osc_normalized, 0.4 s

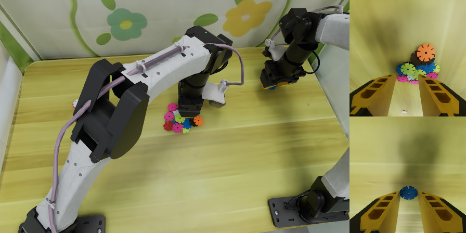R 372 -309 40, 3 0 -100, 8 -100 0, 31. L 314 -24 38, 0 8 -100, -100 9 1, 42. Camera -5 69 621, 44 -8 -90, -9 -99 5

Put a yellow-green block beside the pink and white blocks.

[0.000, -0.001, -0.024, 0.003, -0.002, 0.000, 0.45, 0.008, -0.004, -0.052, 0.008, -0.002, 0.002, 0.11]
